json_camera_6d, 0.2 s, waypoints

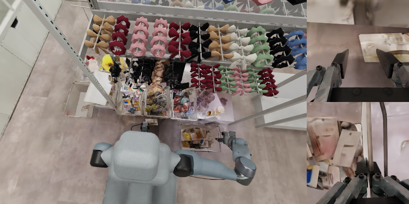R 605 358 1362, -19 12 97, 98 13 17, 3. L -83 226 1495, -1 -33 94, 100 2 1, 51. Camera 1412, 2 -34 -94
{"right": {"position": [0.605, 0.358, 1.362], "rotation": [0.102, -0.984, 0.144, 0.977, 0.126, 0.172], "gripper": 0.003}, "left": {"position": [-0.083, 0.226, 1.495], "rotation": [0.021, -0.942, -0.334, 1.000, 0.017, 0.013], "gripper": 0.051}}

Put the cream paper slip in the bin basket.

{"right": {"position": [0.605, 0.358, 1.362], "rotation": [0.101, -0.984, 0.145, 0.977, 0.126, 0.171], "gripper": 0.000}, "left": {"position": [-0.086, 0.225, 1.515], "rotation": [0.017, -0.946, -0.323, 1.000, 0.012, 0.018], "gripper": 0.050}}
